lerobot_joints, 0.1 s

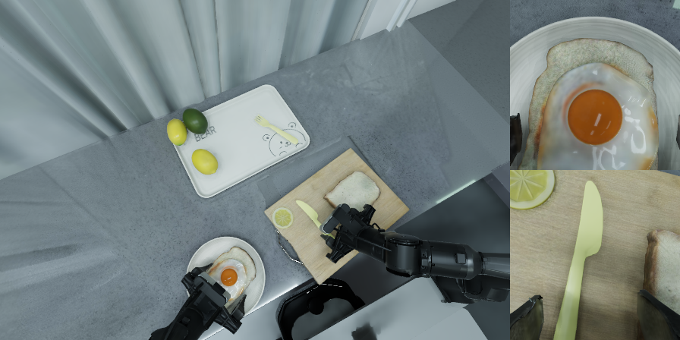R joints 57 91 -68 -23 52 42, 264 -32 60, 45 11 -89, 41 -91 9, 64. L joints 26 79 -49 -43 70 109, 262 268 59, 27 -55 -79, -91 -41 -3, 99. Camera 251 194 763, 32 -15 -94, -44 -90 0
{"right_j1.pos": 56.9, "right_j2.pos": 90.8, "right_j3.pos": -67.8, "right_j4.pos": -23.4, "right_j5.pos": 51.9, "right_j6.pos": 41.6, "right_grip.pos": 65, "left_j1.pos": 25.7, "left_j2.pos": 79.2, "left_j3.pos": -49.3, "left_j4.pos": -42.7, "left_j5.pos": 70.0, "left_j6.pos": 108.8, "left_grip.pos": 100}

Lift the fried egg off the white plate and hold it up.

{"right_j1.pos": 51.6, "right_j2.pos": 87.8, "right_j3.pos": -70.7, "right_j4.pos": -9.8, "right_j5.pos": 52.1, "right_j6.pos": 19.0, "right_grip.pos": 100, "left_j1.pos": 25.9, "left_j2.pos": 79.6, "left_j3.pos": -48.9, "left_j4.pos": -42.8, "left_j5.pos": 70.0, "left_j6.pos": 109.4, "left_grip.pos": 100}
